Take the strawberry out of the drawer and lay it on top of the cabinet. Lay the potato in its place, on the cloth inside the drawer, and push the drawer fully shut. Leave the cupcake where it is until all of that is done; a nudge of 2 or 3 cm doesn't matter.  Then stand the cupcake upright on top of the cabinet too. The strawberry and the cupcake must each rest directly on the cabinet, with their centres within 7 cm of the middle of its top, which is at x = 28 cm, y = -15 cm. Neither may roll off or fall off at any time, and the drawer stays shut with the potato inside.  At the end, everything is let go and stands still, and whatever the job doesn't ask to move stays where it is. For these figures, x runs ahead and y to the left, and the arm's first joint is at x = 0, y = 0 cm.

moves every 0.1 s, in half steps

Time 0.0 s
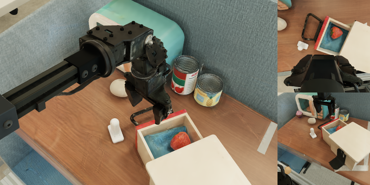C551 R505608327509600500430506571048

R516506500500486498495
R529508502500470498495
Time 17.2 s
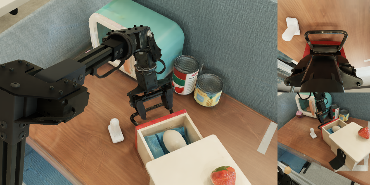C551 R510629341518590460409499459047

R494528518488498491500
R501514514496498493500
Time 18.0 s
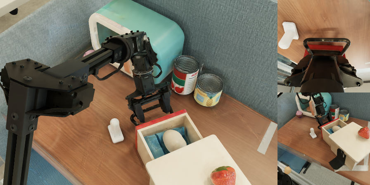C551 R509634342520587454409499458047

R502494508
R501496506
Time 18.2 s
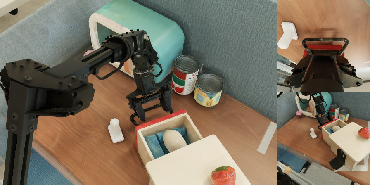C551 R510633343521587455409500458047

R499496504
R498498502
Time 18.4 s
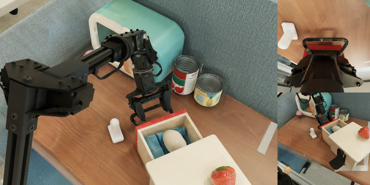C551 R510633343521587455409500458047

hold
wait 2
R508498488
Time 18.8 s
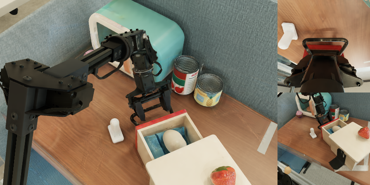C551 R510633343521587455409500458047

R514496478
R519498459
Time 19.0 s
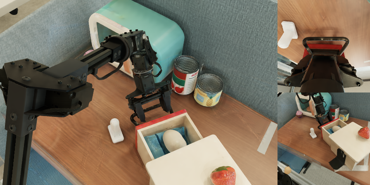C551 R510633342522586454410500457047

R524500443
R531500429
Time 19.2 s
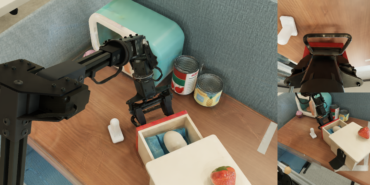C551 R511633338523587456410502457047

R538500415
R541502409494504501500
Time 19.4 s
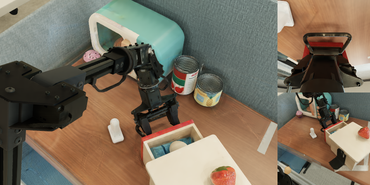C551 R513633333523587457410502457047

R540500413495504503500
R531500431
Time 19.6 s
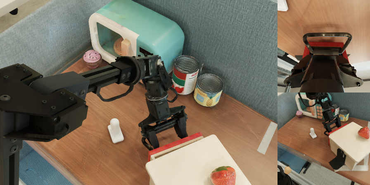C551 R517633325522587455409501458047

R524500445
R516500461
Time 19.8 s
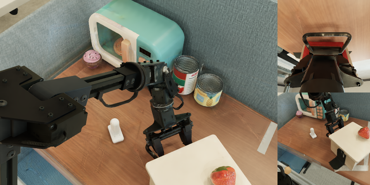C551 R518633322521587455409501459047

R512500471
R507502478
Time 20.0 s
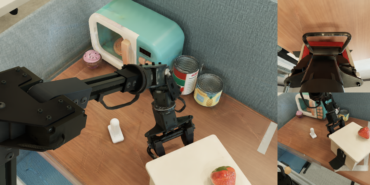C551 R519633320521587455409501459047

R506502482
R507502484
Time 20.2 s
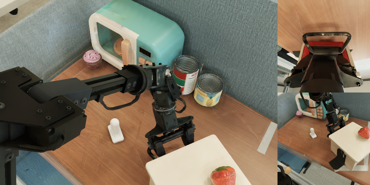C551 R519633320521587455409501459047

R505502487
R505502487
R505502485
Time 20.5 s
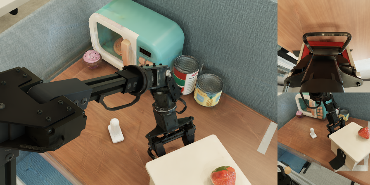C551 R519633319521586455409501458047

R504502489
R503502493
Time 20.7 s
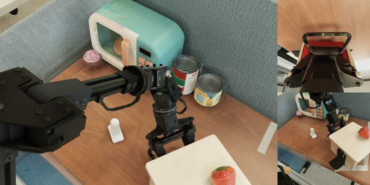C551 R520633319522587455409501458047

R501502494
R501500496
R501500496
R501502496
R491498514500502500495
R479494536
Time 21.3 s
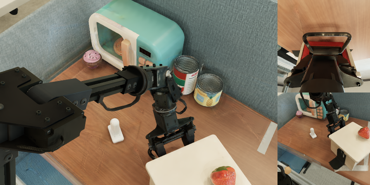C551 R520633319521587455409501458045

R462486566509506502500
R442476595515508505500
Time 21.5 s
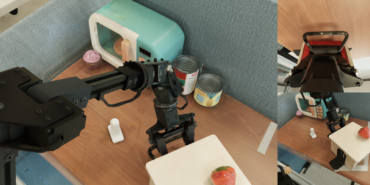C551 R518630322520587456408501461043

R422476616524510505500
R409478621528508506500
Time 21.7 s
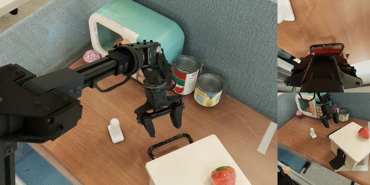C551 R512628333517591462406503465043

R405480622534510506500
R405482622537514508500
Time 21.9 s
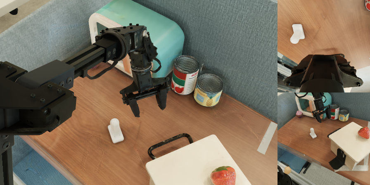C551 R505626343513595473404505471043

R402484617537514510500
R399486615537514510500
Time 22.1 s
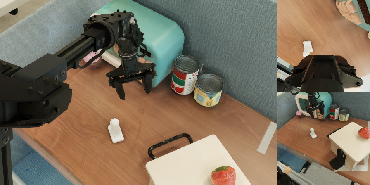C551 R497625353509598483403505478043

R397490616537514510500
R396494620539512509500
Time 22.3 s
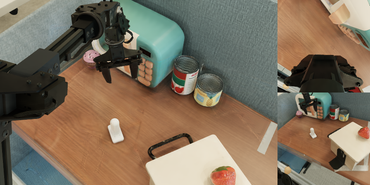C551 R492624361507599492402506483043

R398502618535512510500
R400506619536512512500
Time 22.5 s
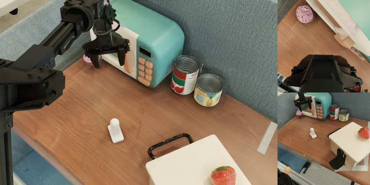C551 R483624374505600507401505491043

R409520613529510512500
R417534605525508511500
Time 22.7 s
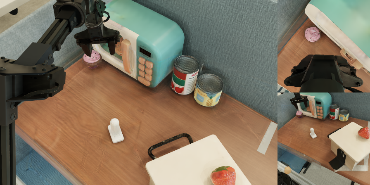C551 R479625382503599514400504494043

R436542578518504508500
R450544550512502508500
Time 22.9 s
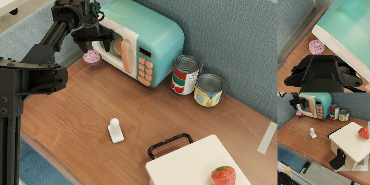C551 R475631391503598521400504496043

R461532525506502507500
R466520512504502507500
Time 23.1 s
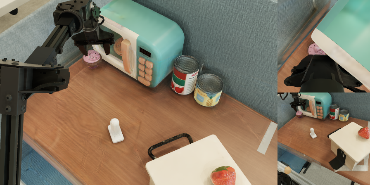C551 R474634392503598521400503497043

R467506510504502507500
R465500510503500505500
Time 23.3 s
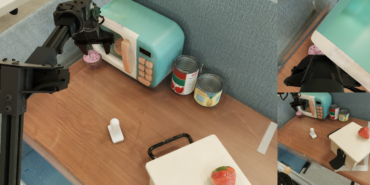C551 R475634392503597523400503497043

R467502508501500506500
R467502508501500506500
R467500508501500506500
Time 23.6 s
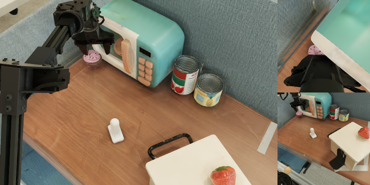C551 R475634392503597523400503497043

R467500508501500506500
R473500506
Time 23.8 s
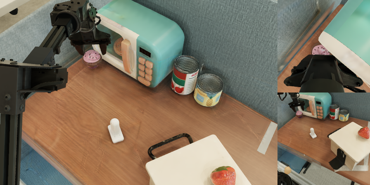C551 R472635393501597522400502497043

R486500503
R494498501
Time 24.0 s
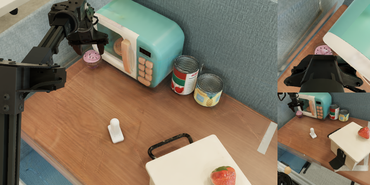C551 R470635393500597522400501497043

hold
hold
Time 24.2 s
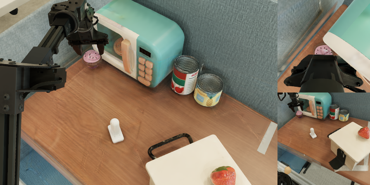C551 R470635393500597522400501497043

R500514500
R498528500502498500500
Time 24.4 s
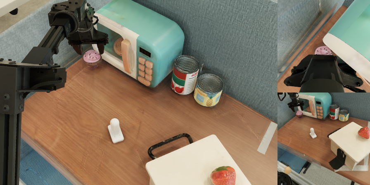C551 R470635394500597524400501497043

R500534500
R501538496
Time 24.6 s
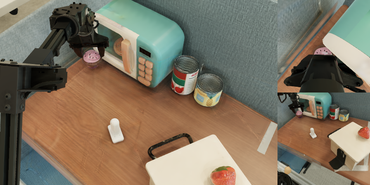C551 R470639394500597525400501498043

R499528496
R499520496
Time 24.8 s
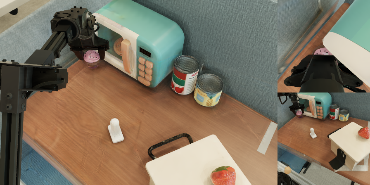C551 R470640394500597525400501498043

R499512496498498500460
R499510496498498500460
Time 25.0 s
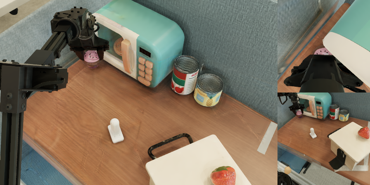C551 R470640394500597525400501498038

R499508496498498500463
R501508496498498500463
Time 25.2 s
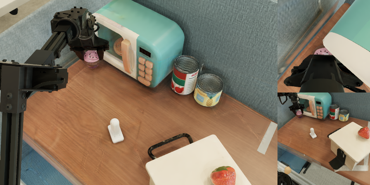C551 R470640394500597525400501498038

R501508496498500500463
R500486498
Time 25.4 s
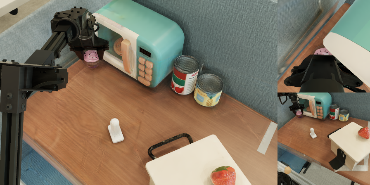C551 R470640394500597525400500498038

R502462500500502500490
R521450477502508500490
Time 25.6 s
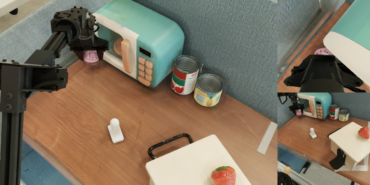C551 R470640394500597524400500498038

R542446451501514496490
R558440423503522495490
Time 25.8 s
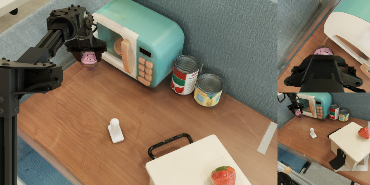C551 R470636387500598522400499501037

R565438407503526497490
R577440396503534497490
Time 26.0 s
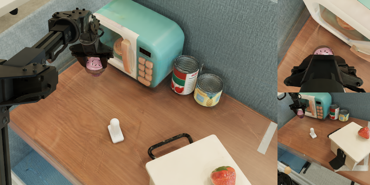C551 R475633380501598522400499508037

R577442396505538497490
R572448395505538495490
